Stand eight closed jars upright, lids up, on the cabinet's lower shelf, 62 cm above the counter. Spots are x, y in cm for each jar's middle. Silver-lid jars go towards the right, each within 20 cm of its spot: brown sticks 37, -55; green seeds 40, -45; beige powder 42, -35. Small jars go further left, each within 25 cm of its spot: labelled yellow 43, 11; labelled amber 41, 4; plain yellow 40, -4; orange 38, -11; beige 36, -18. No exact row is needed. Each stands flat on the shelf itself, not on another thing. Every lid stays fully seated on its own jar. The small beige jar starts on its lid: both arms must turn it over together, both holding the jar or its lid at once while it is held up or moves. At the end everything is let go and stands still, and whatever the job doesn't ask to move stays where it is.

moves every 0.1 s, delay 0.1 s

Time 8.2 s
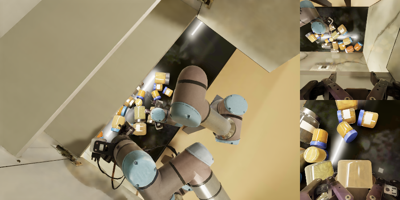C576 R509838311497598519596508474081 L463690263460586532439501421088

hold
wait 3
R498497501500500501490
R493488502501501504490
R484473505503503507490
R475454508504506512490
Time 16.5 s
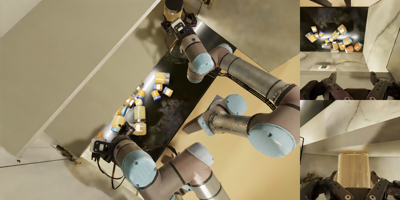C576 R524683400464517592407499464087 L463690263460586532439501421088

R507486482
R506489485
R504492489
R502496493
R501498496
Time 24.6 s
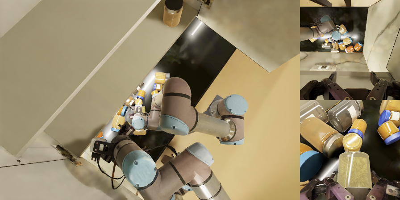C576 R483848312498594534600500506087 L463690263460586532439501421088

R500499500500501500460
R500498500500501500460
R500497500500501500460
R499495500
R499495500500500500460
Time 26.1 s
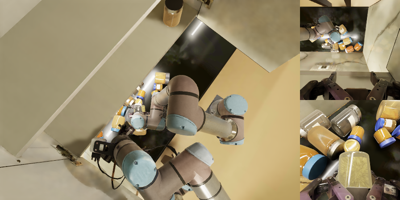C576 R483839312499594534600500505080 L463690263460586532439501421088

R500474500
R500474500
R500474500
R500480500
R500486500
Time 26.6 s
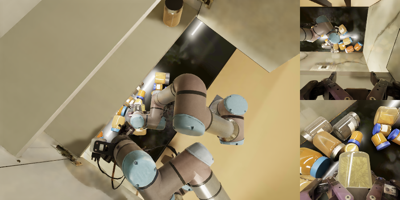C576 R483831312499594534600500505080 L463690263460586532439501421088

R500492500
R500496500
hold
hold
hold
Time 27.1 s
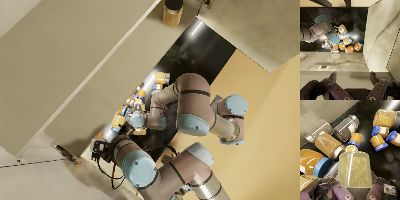C576 R483829312499594534600500505080 L463690263460586532439501421088

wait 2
R498497500500501501490
R494485499501503505490
R489467498501507510490
R482442496502511516490
R477417494502515523490
R476393491501520530490
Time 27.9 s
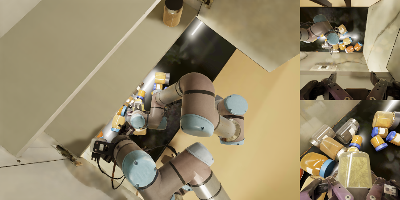C576 R479820312492593535600509499080 L463690263460586532439501421088

R477372488500524536490
R484396490499519529490
R489383488498521533490
R497371486495523537490
R500395489496519531490
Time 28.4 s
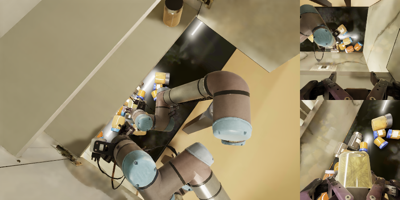C576 R474782308468586539586544475080 L463690263460586532439501421088

R508379486493521536490
R519368484489523541490
R518393487491518533490
R528380485487520538490
R539374485484521542490
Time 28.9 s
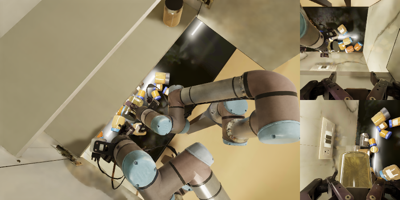C576 R477750304448575541561566456080 L463690263460586532439501421088

R534399488486517534490
R545392487483518538490
R555391488480517540490
R566387488477517543490
R555411491481513534490
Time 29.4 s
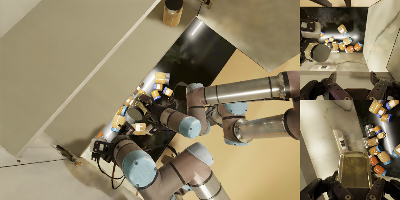C576 R490717300429557541522573435080 L463690263460586532439501421088

R559416492479512534490
R561424493479511533490
R563429494478510533490
R561436496479509531490
R553448497482507526490
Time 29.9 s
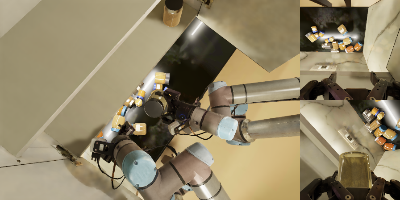C576 R510690298416537540486557419080 L463690263460586532439501421088

R541462498486505520490
R527476499491503513490
R516486500495501507490
R508493500498500504490
R504497500
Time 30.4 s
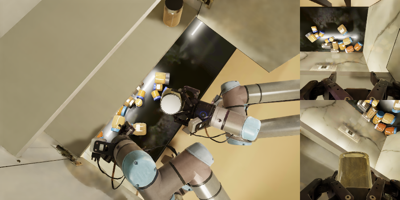C576 R518683298413529539477546414080 L463690263460586532439501421088

hold
hold
hold
R494497507498503500490
R478491528494511502490
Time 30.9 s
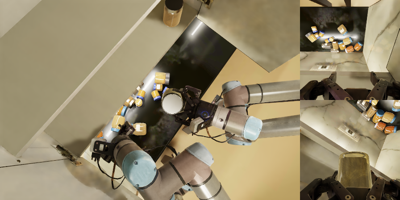C576 R518683298412528539476546414080 L463690263460586532439501421088

R455483561488523504490
R432477603482536508490
R441480593485532507490
R433482628482541511490
R451488600487531508490
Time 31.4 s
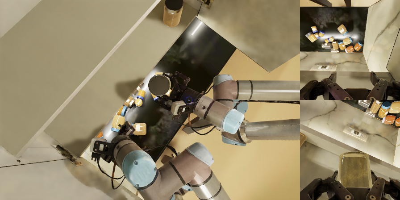C576 R503678319424530557452533419080 L463690263460586532439501421088

R448492636485539512490
R463496607489530510490
R464501640487537513490
R475502609490528510490
R480508633489533513490
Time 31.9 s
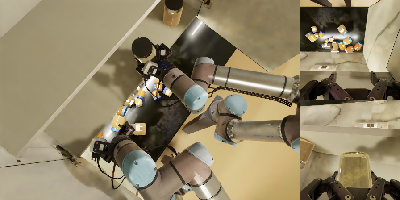C576 R490676355445532577423516438080 L463690263460586532439501421088

R487507601492524510490
R493511610493526511490
R497510594494522509490
R500508570496516507490
R501505546498511505490
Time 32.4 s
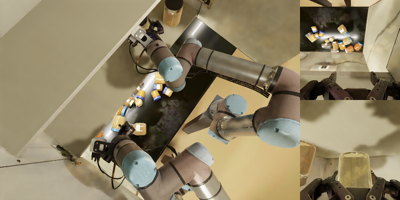C576 R486679386462534586409503459080 L463690263460586532439501421088

R501503526499506503490
R500501513500503501490
R500500506
R499500503
hold
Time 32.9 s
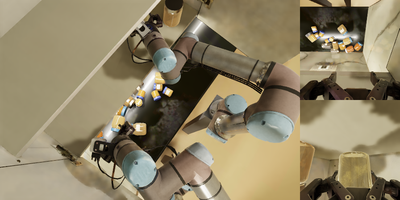C576 R486680393466534588407500464080 L463690263460586532439501421088

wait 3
R500505501
R500511500
R500514500
R500515500
R500513500
R500510500
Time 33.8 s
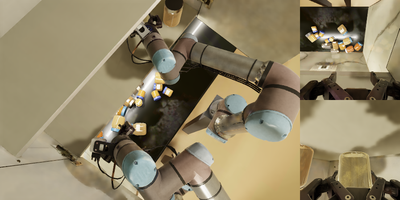C576 R486683393466534588407500464080 L463690263460586532439501421088

R501507499
R501505499499500500514
R501504499499500500507
R501503499499500500507
R500502500499500500507
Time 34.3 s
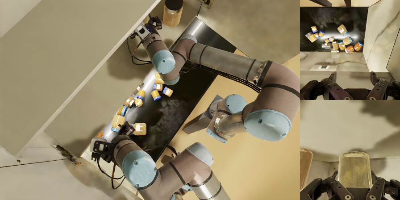C576 R486684393466534588407500464084 L463690263460586532439501421088

R502498495500500500507
R503494491
R505490487
R506487484
R507486483
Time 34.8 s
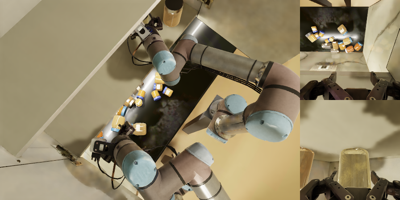C576 R487683391466534588407500464087 L463690263460586532439501421088

R507485482
R507484482
R507483481
R506486484
R504490489
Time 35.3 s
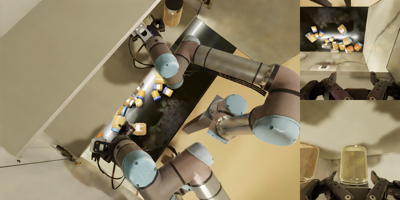C576 R489678385466534588407500464087 L463690263460586532439501421088

R503494493
R501497496
R501499498
hold
hold
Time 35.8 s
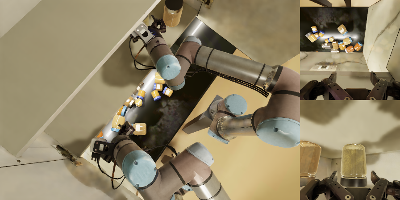C576 R490676384466534588407500464087 L463690263460586532439501421088

hold
R505502493
R519506477499498500500
R539514454499495500500
R562526431499493499500
R582540413500490499500
R569536428500492499500
R579548425500491499500
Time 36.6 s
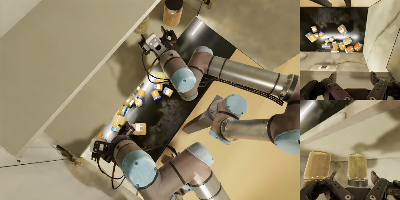C576 R505682367461534585409500458087 L463690263460586532439501421088

R582559426500490499500
R566550443500492499500
R567558444500492499500
R560557452500493499500
R549550461500494499500
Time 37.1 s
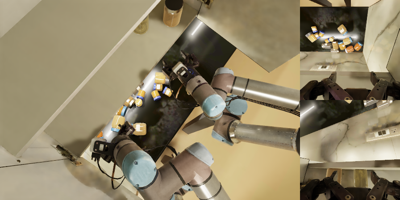C576 R527697349454535582413501451087 L463690263460586532439501421088

R535537473500496499500
R521524484
R511514491
R505508496
R503504498
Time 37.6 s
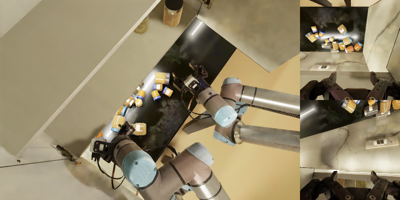C576 R535706342452535580415502448087 L463690263460586532439501421088

R501503499
R501502499
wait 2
R498504501499499499500
R493512504499499496500
R484524509497498490500
R475541515496498484500
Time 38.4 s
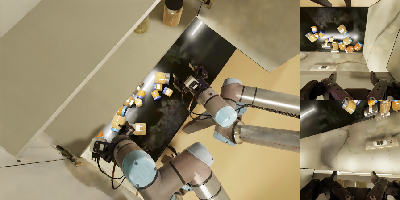C576 R534709343452537580415504447087 L463690263460586532439501421088

R466559522493497477500
R461577528491496472500
R459595534487495467500
R461614537484494464500
R471593530486495471500
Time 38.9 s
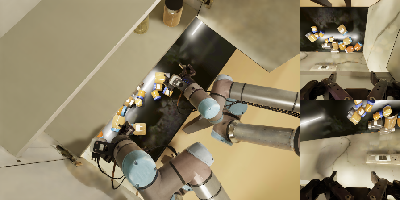C576 R524728350461555574420521443087 L463690263460586532439501421088

R477605530484495470500
R484617529481494469500
R491636529476493467500
R495612522480495474500
R504621518476495474500
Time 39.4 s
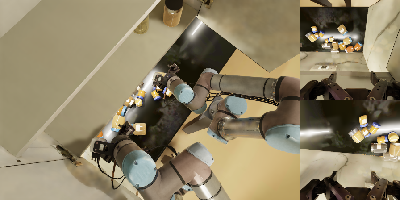C576 R518763359479578560433533434087 L463690263460586532439501421088

R512627512474495474500
R512601508479496480500
R520611503475495479500
R527614497473496480500
R533620490470496481500
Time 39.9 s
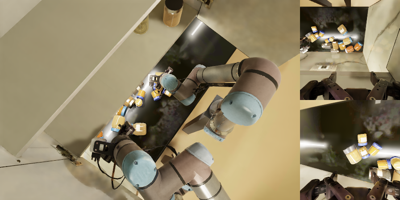C576 R521796362497592539444531423087 L463690263460586532439501421088

R538620484469497482500
R539611479470497485500
R537596476473498487500
R532577477477499490500
R524556481483499493500
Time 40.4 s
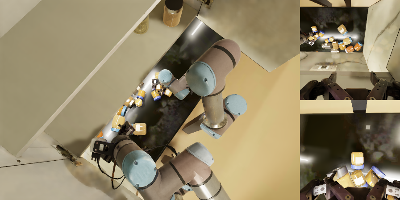C576 R532829357513599510451515414087 L463690263460586532439501421088

R516536487489500496500
R509521492494500498500
R505511496497500499500
R502505498
R501502499
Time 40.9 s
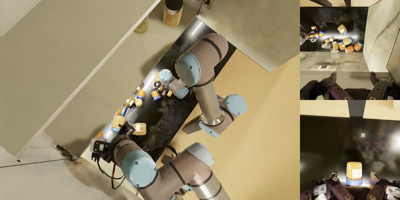C576 R536838354517599501451509413087 L463690263460586532439501421088

hold
hold
hold
R500507499499501500488
R500513498499502500488
R499515498499502500488
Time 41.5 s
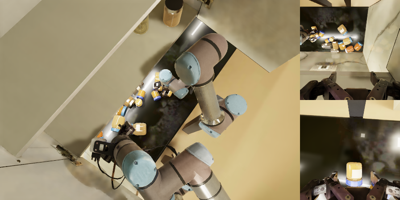C576 R536838353517599501451509413087 L463690263460586532439501421088

R500519499
R501521499500501500493
R502522500
R503524500
R504524500
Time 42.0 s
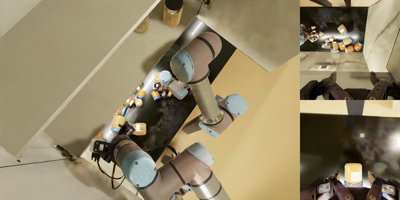C576 R536844353517599500450509414075 L463690263460586532439501421088

R504525501
R504522501
R504519501
R502513501
R501507500
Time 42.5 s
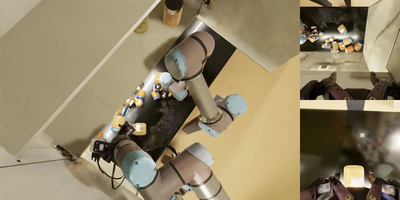C576 R537851353517599500450509414075 L463690263460586532439501421088

R501502500500500500460
R500500500500500500460
R500498500500500500460
R500498500
R500497500500500500460
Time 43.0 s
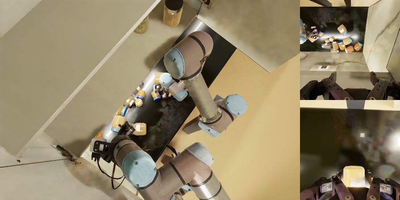C576 R537851353517599500450509414053 L463690263460586532439501421088

R500497500500500500460
R500497499500500500460
R501497499500500500460
R501492498
R501487497
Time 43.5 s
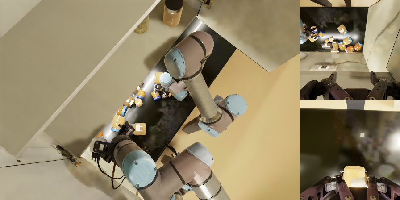C576 R537850353517599500450509414053 L463690263460586532439501421088

R501482496
R501478495
R501477494
R501476493
R501476493
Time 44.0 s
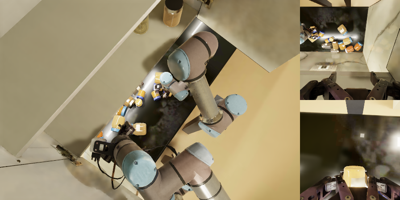C576 R538845352517599500450509414053 L463690263460586532439501421088

R500480494
R500485496
R500491497
R500495498
R500497499
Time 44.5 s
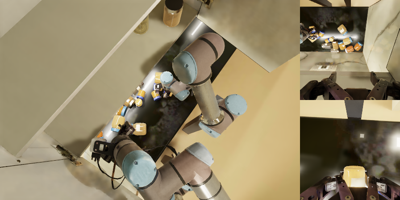C576 R538840351517599500450509414053 L463690263460586532439501421088

hold
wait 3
R496496501502500501490
R485485504505498504490
R468468507510496509490
R448444510516494516490
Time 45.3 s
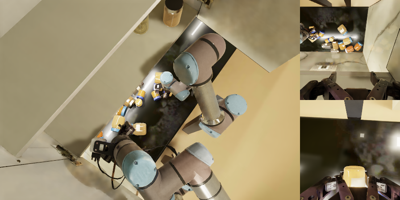C576 R536838351515599502451510414053 L463690263460586532439501421088

R428418508522492523490
R412390500526489530490
R428407497521491526490
R423386485523490531490
R445413486516492523490
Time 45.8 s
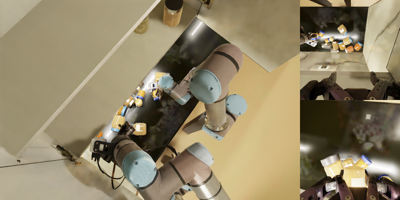C576 R514813352489596524455517412053 L463690263460586532439501421088

R439387472519490530490
R437360455520488537490
R450382460516490531490
R454357443517488538490
R470393454512491529490
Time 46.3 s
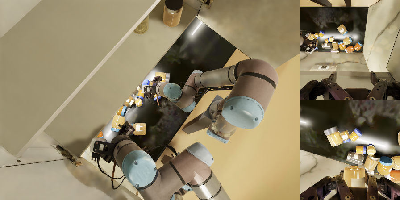C576 R497777342456581538459520411053 L463690263460586532439501421088

R477370438512489535490
R486402451509492527490
R495378436509489534490
R499407450507492526490
R510387437507489532490
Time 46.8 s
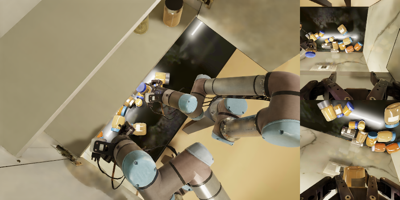C576 R491740324427556540462516409053 L463690263460586532439501421088

R522376428506488536490
R522399441504490530490
R532395438503489532490
R538403442502489530490
R540412447501489528490
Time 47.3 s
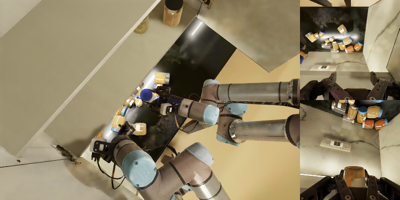C576 R497711307411530533468509406053 L463690263460586532439501421088

R536430458501491522490
R526453472500494515490
R516472483500496509490
R509486491500498505490
R504493496
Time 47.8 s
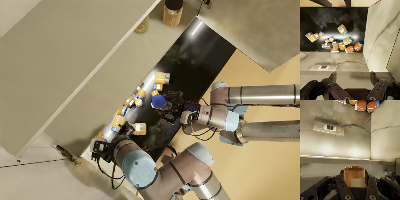C576 R505694297404513526474504404053 L463690263460586532439501421088

R502497498
hold
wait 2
R493497502
R473490506499501499490
R445481512498502498490
